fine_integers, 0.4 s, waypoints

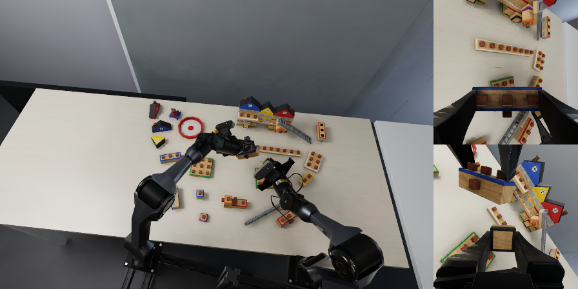R 349 -138 167, 84 26 -47, 52 -63 58, 31. L 399 -33 180, 33 -61 -72, -5 -77 63, 77. Camera -120 43 1056, 51 3 -86, 10 -99 3
34851,-13759,16690,22094,12291,14785,3056,39912,-3312,17966,24176,916,4360,7700

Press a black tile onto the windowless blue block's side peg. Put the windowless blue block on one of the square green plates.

33715,-9640,19957,19539,11768,16754,1952,40814,-3355,20195,23109,3267,3116,6638
